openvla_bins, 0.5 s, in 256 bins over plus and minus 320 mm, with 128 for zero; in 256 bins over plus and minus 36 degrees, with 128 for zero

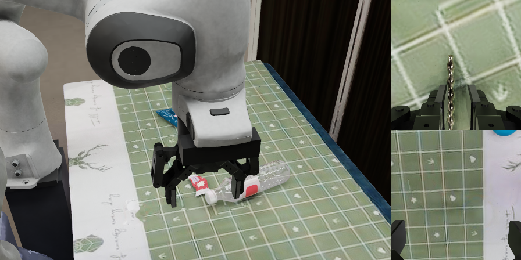R 13 96 667, -1 80 59, -98 11 -17, 85. L -180 -175 1520, -1 81 58, -15 58 -80, 17. Camera 775, 0 -81 -59

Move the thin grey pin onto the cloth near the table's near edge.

128 128 128 128 128 128 255 128 128 128 127 127 127 52
